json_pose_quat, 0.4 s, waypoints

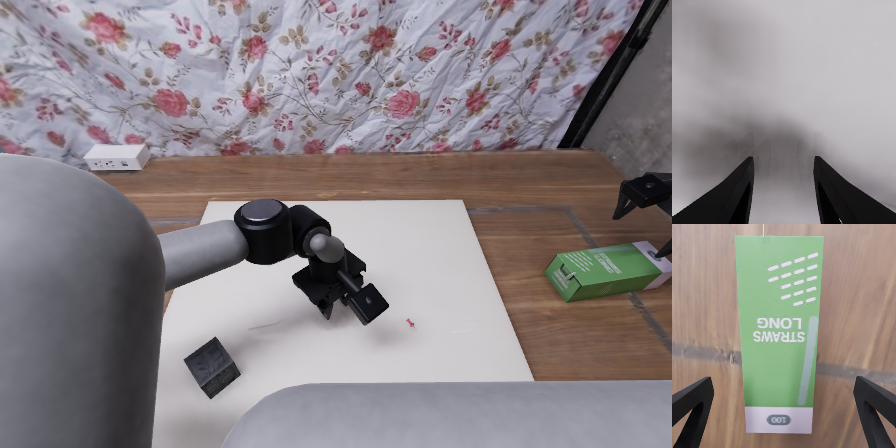R 448 -468 135, -4 18 -98, 98 18 0, 88. L 358 61 50, -12 -9 -99, -63 78 0, 37. Base. Camera 62 61 557, 70 0 -72, -1 -100 0
{"right": {"position": [0.448, -0.468, 0.135], "rotation": [0.072, -0.637, -0.765, -0.057], "gripper": 0.088}, "left": {"position": [0.358, 0.061, 0.050], "rotation": [0.073, 0.332, -0.940, 0.023], "gripper": 0.037}, "base": [0.000, 0.000, 0.000]}

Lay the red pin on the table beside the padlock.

{"right": {"position": [0.449, -0.468, 0.134], "rotation": [0.075, -0.636, -0.766, -0.058], "gripper": 0.090}, "left": {"position": [0.354, -0.041, 0.047], "rotation": [0.093, 0.295, -0.950, 0.029], "gripper": 0.030}}
